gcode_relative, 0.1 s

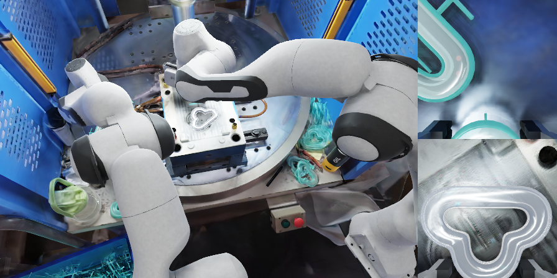R 571 141 195, -1 -1 -100, -64 -77 1, 53. L 729 474 14, 1 -6 -100, 91 42 -2, 60. Camera 16 252 919, 46 -14 -88, -28 -96 0

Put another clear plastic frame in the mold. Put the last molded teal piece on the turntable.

T1 G91 G1 X0.0 Y0.0 Z0.0 A0.0 B0.0 C0.0 S13.4
T2 G91 G1 X0.0 Y0.0 Z0.0 A0.0 B0.0 C0.0 S60.4
